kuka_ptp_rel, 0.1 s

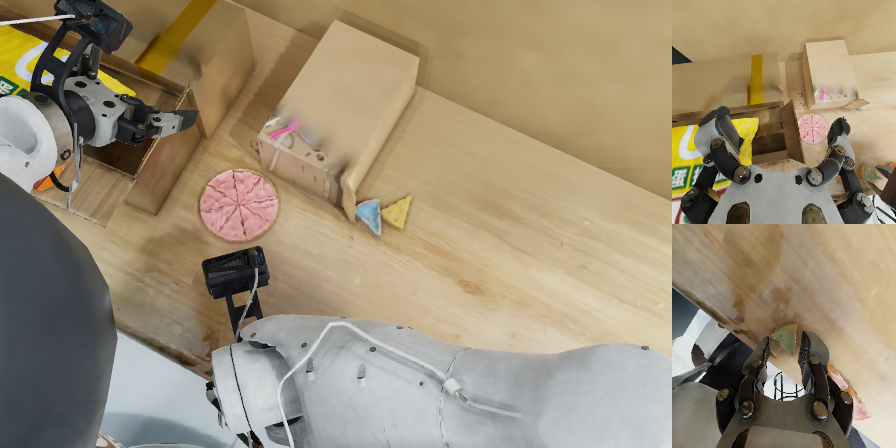R joints 8 -78 -41 -109 28 43 15, 302 16 41, 25 25 -94, 71 -70 0, 40. L joints 88 -59 -82 -126 63 17 -56, 465 253 215, 82 -10 -56, -12 -99 0, 120. Camera 154 -152 965, 33 18 -93, 48 -88 0

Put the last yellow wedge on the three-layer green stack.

R: PTP_REL {A1 1.93, A2 0.35, A3 -0.86, A4 1.56, A5 -1.18, A6 -3.91, A7 1.82}
R: GRIP(55.2)
